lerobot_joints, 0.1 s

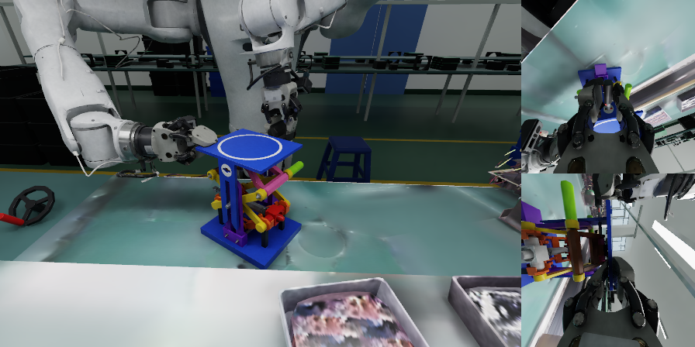R joints -165 42 127 -94 -88 47 -40, 396 -73 211, 12 99 2, 0 -2 100, 6. L joints -33 -72 25 -114 150 -50 64, 310 73 195, 8 17 -98, 58 79 19, 16. Camera 844 18 394, -87 0 -49, 0 100 0
{"right_j1.pos": -164.9, "right_j2.pos": 41.6, "right_j3.pos": 127.0, "right_j4.pos": -93.8, "right_j5.pos": -88.4, "right_j6.pos": 47.1, "right_j7.pos": -39.7, "right_grip.pos": 5, "left_j1.pos": -33.4, "left_j2.pos": -71.7, "left_j3.pos": 24.7, "left_j4.pos": -114.1, "left_j5.pos": 150.1, "left_j6.pos": -49.6, "left_j7.pos": 64.1, "left_grip.pos": 13}

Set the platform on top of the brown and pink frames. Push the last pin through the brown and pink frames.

{"right_j1.pos": -164.9, "right_j2.pos": 41.6, "right_j3.pos": 127.0, "right_j4.pos": -93.8, "right_j5.pos": -88.4, "right_j6.pos": 47.1, "right_j7.pos": -39.7, "right_grip.pos": 0, "left_j1.pos": -35.3, "left_j2.pos": -74.8, "left_j3.pos": 26.2, "left_j4.pos": -113.0, "left_j5.pos": 148.7, "left_j6.pos": -50.4, "left_j7.pos": 63.4, "left_grip.pos": 0}
